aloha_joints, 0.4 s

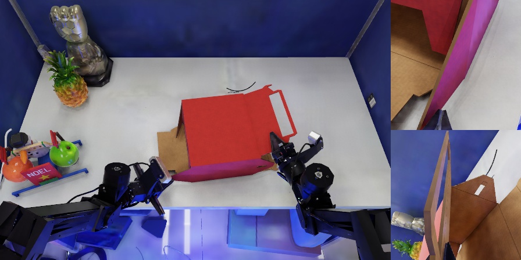R joints 2 90 20 67 -13 66, 396 -247 143, 96 26 -9, 3 -42 -91, 3. L joints -26 101 36 30 31 22, 325 47 40, 39 -77 -50, -89 -45 0, 0. Camera 4 -4 846, 52 -4 -85, -7 -100 0
[-0.455, 1.758, 0.623, 0.528, 0.536, 0.388, 0.00, 0.041, 1.569, 0.343, 1.176, -0.230, 1.144, 0.03]

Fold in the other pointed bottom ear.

[-0.436, 1.848, 0.769, 0.464, 0.557, 0.403, 0.00, 0.040, 1.569, 0.344, 1.178, -0.219, 1.146, 0.00]
